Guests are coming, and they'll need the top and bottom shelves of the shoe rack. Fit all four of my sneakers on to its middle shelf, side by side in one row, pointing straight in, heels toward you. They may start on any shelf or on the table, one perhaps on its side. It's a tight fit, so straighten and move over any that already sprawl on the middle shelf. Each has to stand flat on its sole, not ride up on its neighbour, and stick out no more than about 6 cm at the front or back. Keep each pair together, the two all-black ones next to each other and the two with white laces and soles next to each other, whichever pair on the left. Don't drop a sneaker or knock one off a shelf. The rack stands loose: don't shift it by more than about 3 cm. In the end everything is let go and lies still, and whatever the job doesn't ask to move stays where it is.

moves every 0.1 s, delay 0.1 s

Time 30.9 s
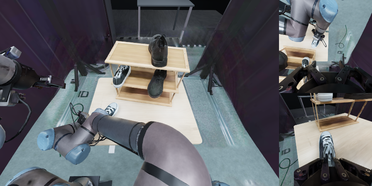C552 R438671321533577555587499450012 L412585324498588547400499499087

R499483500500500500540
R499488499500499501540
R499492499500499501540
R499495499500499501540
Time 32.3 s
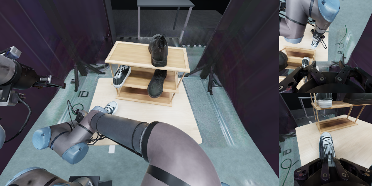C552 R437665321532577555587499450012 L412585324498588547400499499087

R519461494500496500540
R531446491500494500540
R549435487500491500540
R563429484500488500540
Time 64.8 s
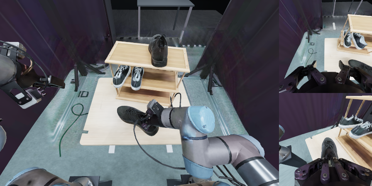C552 R504629311447576538556498583009 L412585324498588547600501501085

R507469492502551505540
R508469495503551506540
R508469497504552506540
R508471502506552505540
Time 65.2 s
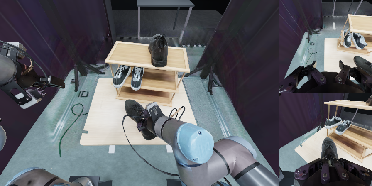C552 R505623309463575555582499557009 L412585324498588548600501501085

R508472506508552504540
R508475512510547502540
R507478517511542501540
R507483523511533499540
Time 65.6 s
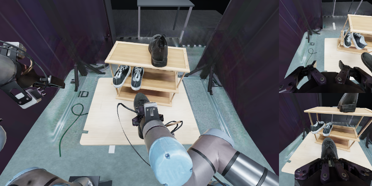C552 R508616310491571570599500512009 L412585324498588548600501501085

R506487526509526499540
R504492521506517499540
R503495515504510499540
R501498508502505499540
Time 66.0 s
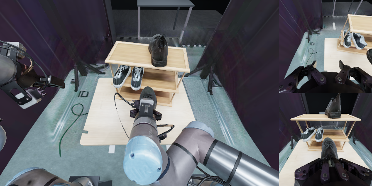C552 R509613316509566575599500489009 L412585324498588548600501501085

R500499504501502500540
R500500502501501500540
R500500501500501500540
R500500501500500500540
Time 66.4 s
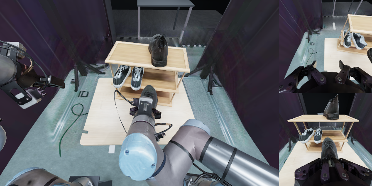C552 R510612317512565575599499485009 L412585324498588548600501501085

R500500500500500500540
R500501500500500500540
R500501499500500500540
R502502510501500500540
R504502521501500501540
R507504537501501501540
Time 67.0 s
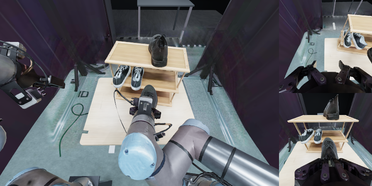C552 R510612318512564576599500485009 L412585324498588548600501501085

R510505550501501502540
R511505560500501501540
R512503566500500501540
R513503568500500501540
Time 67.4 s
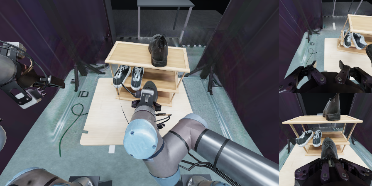C552 R511613327512564576599501484009 L412585324498588548600501501085

R513503569499500501540
R513503570499500501540
R513503570499500500540
R513503570499500500540
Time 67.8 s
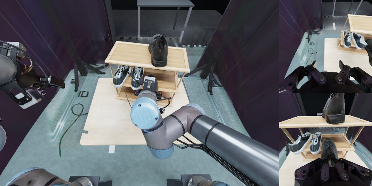C552 R514614345511565575599501484009 L412585324498588548600501501085

R513503570499500500540
R513503570499500500540
R513503569499500500540
R512503562500500500540
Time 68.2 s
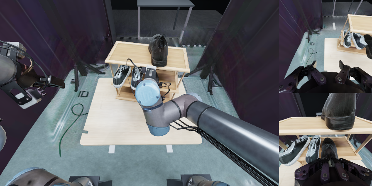C552 R517615362511565575599501484009 L412585324498588548600501501085

R510503555500500500540
R508505544500500501540
R507507535500500501540
R505508526500500501540
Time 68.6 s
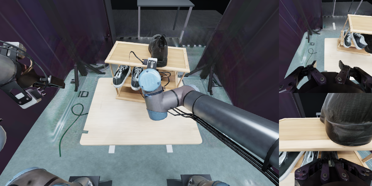C552 R519616375511566575599501484009 L412585324498588548600501501085

R504508519500500500540
R502506513500500500540
R502505508500500500540
R501503504500500500540
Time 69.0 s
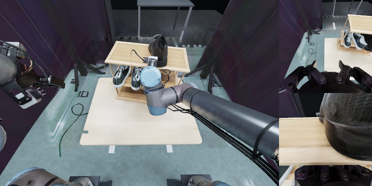C552 R520618380511566575599501484009 L412585324498588548600501501085

R501502502500500500540
R501501501500500500540
R501501501500500500540
R500501501500500500491
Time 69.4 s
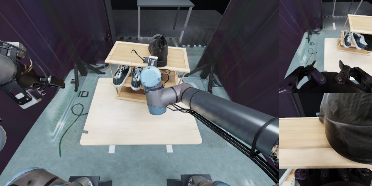C552 R520618381511565575599501484009 L412585324498588548600501501085

R500501500500500500491
R500500499500500500491
hold
R499492490
R497485481
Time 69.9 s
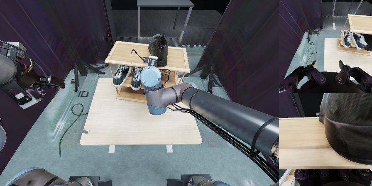C552 R520618381511565575599501484007 L412585324498588548600501501085

R496476471499500500495
R494470464
R495474469
R500500500
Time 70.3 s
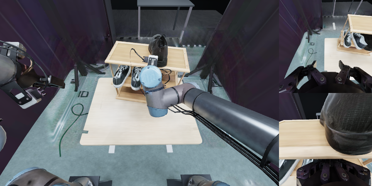C552 R519613376511566575599501484000 L412585324498588548600501501085

R500500500
R501504505
R501502503
hold
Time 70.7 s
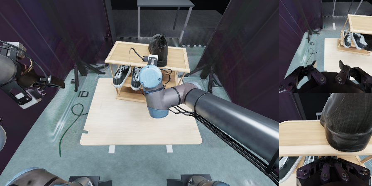C552 R519612375511566574599501484000 L412585324498588548600501501085

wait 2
R499493492
R497486484
R497476471501500500500
R497468460502501500500
R498459449
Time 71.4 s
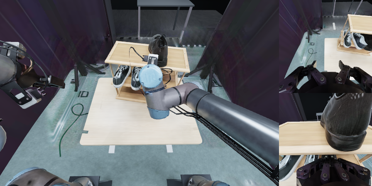C552 R518610372511566575599501484000 L412585324498588548600501501085

R498452441501501501500
R501441445501500502500
R503432450
R508419467500498502500
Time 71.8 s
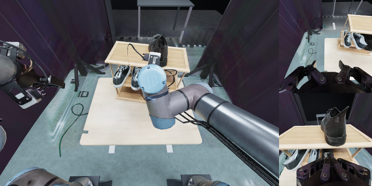C552 R518600361511565575599502484000 L412585324498588548600501501085

R512407482501497502500
R515404498501496501500
R518404511501495500500
R519413521501494498500
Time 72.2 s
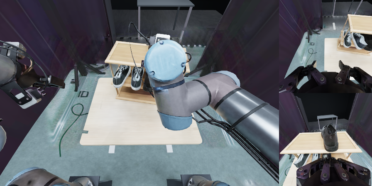C552 R520578354508565576599504486000 L412585324498588548600501501085

R519421529501493497500
R518437534500493497500
R517452538500494496500
R515472539499494497500
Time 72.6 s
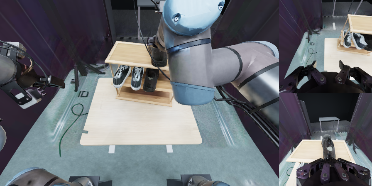C552 R525559361506564577600502491000 L412585324498588548600501501085

R513488540499495497500
R510502536499496498500
R507511532499497498500
R505510523
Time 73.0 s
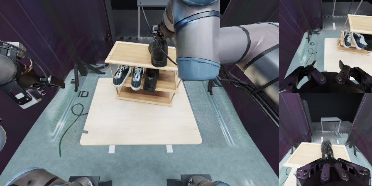C552 R528554370504564576600500495000 L412585324498588548600501501085

R503508515
R501505508
R501502504
R500501502
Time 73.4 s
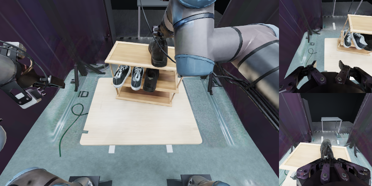C552 R529556375504565576600499497000 L412585324498588548600501501085

hold
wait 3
R501508504
R502517508
R504527515501499501500
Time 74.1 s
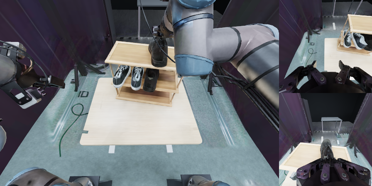C552 R529557375503565576600499497000 L412585324498588548600501501085

R504535520
R504533521
R503529521
R502523519
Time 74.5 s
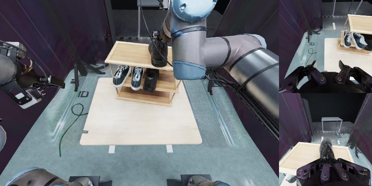C552 R529563380503564577600499497000 L412585324498588548600501501085

R502519518
R501517517
R501516516
R501515515
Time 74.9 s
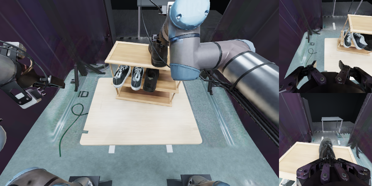C552 R530568384502564577600499498000 L412585324498588548600501501085

R501515515
R501512511
R501509508
R500506504
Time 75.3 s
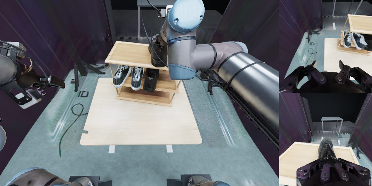C552 R530571387502564577600499498000 L412585324498588548600501501085

R500504502
R500503501
R500502500
hold
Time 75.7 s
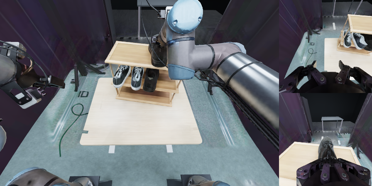C552 R530572388502564577600499498000 L412585324498588548600501501085

hold
hold
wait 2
R500499500500500500540
R500499500500500500540
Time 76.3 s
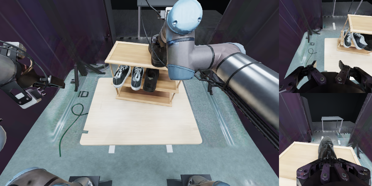C552 R530573388502564577600499498000 L412585324498588548600501501085

R500499500500500500540
R500499500500500500540
R500498500500500500540
R500498500500500500540
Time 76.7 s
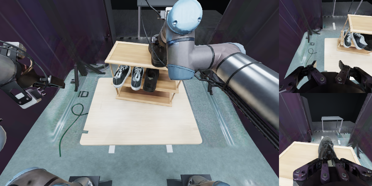C552 R530573388502564577600499498016 L412585324498588548600501501085

R500496499500500500540
R500494498500500500540
R500489495500500500540
R500485492500500500540
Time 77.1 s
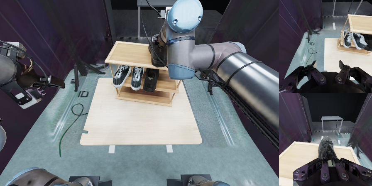C552 R530572388502565576600499498016 L412585324498588548600501501085

R500481489501500500540
R500478486501500500540
R500478486501500500540
R500479487500500500540
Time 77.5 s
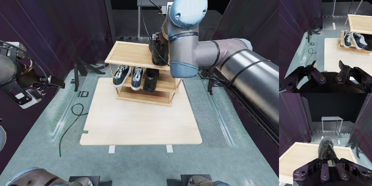C552 R530568386502564577600499498016 L412585324498588548600501501085

R500485491500500500540
R499490494500500500540
R499494497500500500540
R499497498500500500540
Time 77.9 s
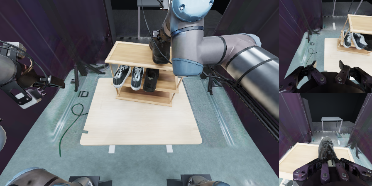C552 R530564384502564577600499498016 L412585324498588548600501501085

R500498499500500500540
R500499499500500500540
R500500499500500500540
R500500500500500500540
R500500500500500500540
R500500500500500500540
R500501500500500500540
R500494492500500500540
R500487483500500500540
R500482461500501500540
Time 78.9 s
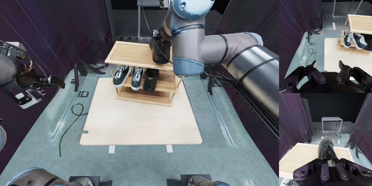C552 R530563383502564577600499498016 L412585324498588548600501501085

R500479442500502500540
R501485421500502500540
R501492405501503500540
R502503396502502500540
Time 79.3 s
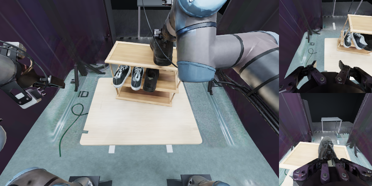C552 R530558370503564577600499496016 L412585324498588548600501501085

R503511390503502500540
R505521390504501499540
R506529390505500499540
R507537398505499499540
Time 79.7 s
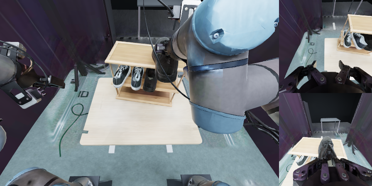C552 R531559348504563578600499495016 L412585324498588548600501501085

R508543405505498500540
R509551417504499500540
R510557426502499501540
R512568439499501501540
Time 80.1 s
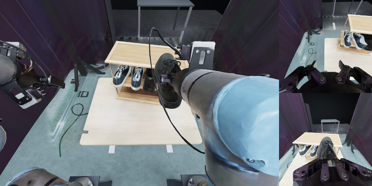C552 R533569321504559581600499496016 L412585324498588548600501501085

R514576448496503501540
R517588461494505501540
R519597472494508501540
R520593489494509501540
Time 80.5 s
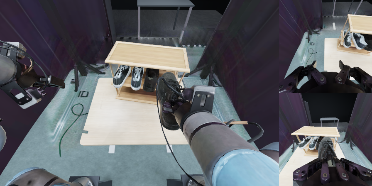C552 R537586308505561579600500494016 L412585324498588548600501501085

R520586503495509501540
R518566516496508501540
R516549524498506500540
R511531520498504500540
